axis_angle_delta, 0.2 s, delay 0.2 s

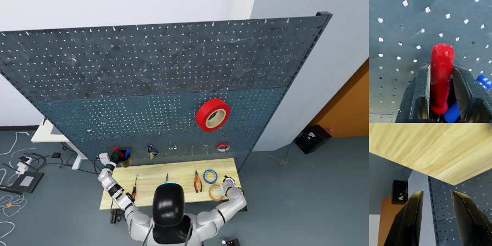R 301 -354 106, 48 -33 -81, 69 71 12, 30. L 418 365 315, 99 -9 -11, -5 -95 29, 22. Camera -91 -58 1198, 63 0 -77, -1 -100 -1

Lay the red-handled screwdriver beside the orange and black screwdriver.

right position: 0.0 0.0 0.0; rotation: -0.83 -0.04 0.55 0.1; gripper: 3.0
left position: -1.5 -0.6 7.3; rotation: 0.82 -0.55 0.12 10.2; gripper: 0.0
